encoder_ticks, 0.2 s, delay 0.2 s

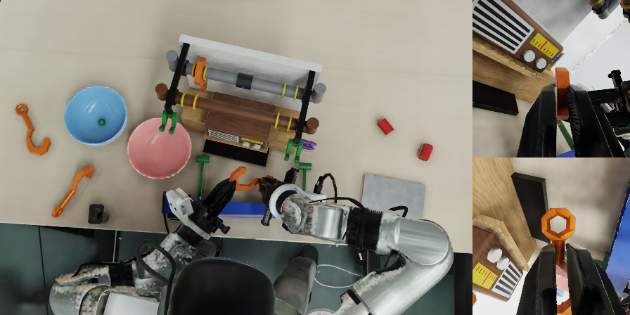R joints -98 -63 92 -40 -103 -44 16, 259 -33 88, 45 41 -80, -89 17 -42, 9. L joints -9 48 -64 -28 -57 -41 19, 242 30 118, 86 -49 10, -42 -60 68, 10. Camera 77 -5 940, 26 3 -97, 13 -99 0
938,1334,3091,1598,882,1544,2234,9,1950,2596,1322,1727,1398,1577,2268,10

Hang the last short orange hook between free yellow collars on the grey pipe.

940,1335,3092,1598,879,1546,2235,24,1950,2593,1323,1727,1402,1574,2264,0
